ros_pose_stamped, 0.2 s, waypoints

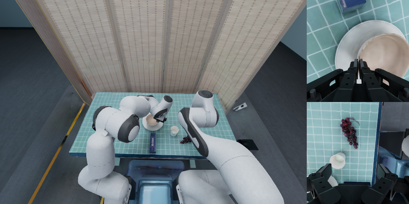R 326 -243 296, -2 0 -100, -100 -1 2, 85. L 497 -35 77, 3 19 -98, 36 92 19, 3. Camera -74 3 1061, 62 1 -78, 1 -100 0
right_pose: {position: {x: 0.3257, y: -0.2429, z: 0.2955}, orientation: {x: 0.709, y: -0.705, z: -0.005, w: 0.006}}
right_gripper: {position: 0.0849}
left_pose: {position: {x: 0.4974, y: -0.0352, z: 0.0773}, orientation: {x: -0.182, y: -0.979, z: -0.095, w: 0.000}}
left_gripper: {position: 0.0028}

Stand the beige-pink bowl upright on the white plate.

right_gripper: {position: 0.0850}
left_pose: {position: {x: 0.5110, y: -0.0402, z: 0.0690}, orientation: {x: -0.176, y: -0.978, z: -0.106, w: -0.019}}
left_gripper: {position: 0.0000}
